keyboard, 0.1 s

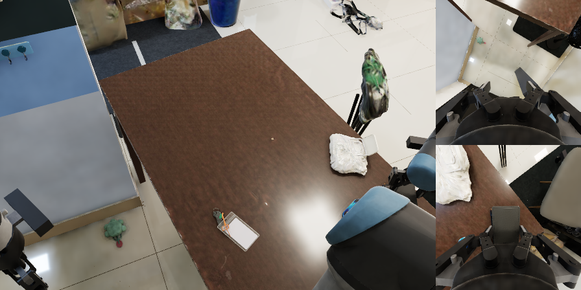R 557 906 531, 1 100 0, 97 -1 -22, 62. L -355 665 215, -2 100 -2, 77 0 -64, 85. Camera 967, 0 79 61, 100 0 0

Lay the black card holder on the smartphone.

R> a1 x40
